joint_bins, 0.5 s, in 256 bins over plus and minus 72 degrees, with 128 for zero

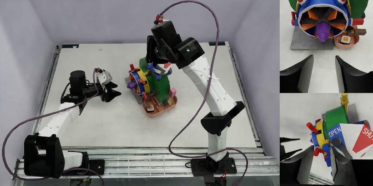R joints 38 111 140 -70 11 30, 371 -20 349, 70 31 -65, 19 -95 -26, 32. L joints -6 73 45 0 55 24, 320 140 189, 42 -87 -27, -90 -44 0, 43. Camera -165 18 971, 51 2 -86, -1 -100 -2

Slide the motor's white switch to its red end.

106 93 64 174 95 132 153 128 128 128 128 128 128 133
